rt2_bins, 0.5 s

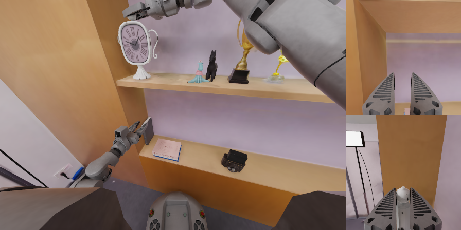R 537 239 1002, 30 94 -14, 95 -30 0, 44. L 418 247 442, 97 -25 -3, -25 -97 0, 54. Base. Camera -105 24 859, 83 2 -55, 2 -100 -1

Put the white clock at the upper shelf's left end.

0 129 132 122 129 125 129 255 128 128 128 128 128 128 136 128 128 128
